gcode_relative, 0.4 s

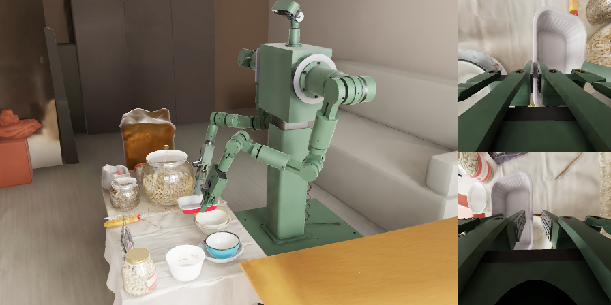R 468 -55 176, 36 32 -88, -7 -93 -36, 29. L 479 58 151, 27 -37 -89, -6 -93 36, 5. Base. Camera 910 1573 976, -32 -88 -34, -94 34 0

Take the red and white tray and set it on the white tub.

T1 G91 G1 X-29.7 Y-60.2 Z43.0 A0.0 B0.0 C0.1 S30.0
T2 G91 G1 X6.2 Y14.3 Z-2.7 A0.0 B0.1 C0.2 S0.0
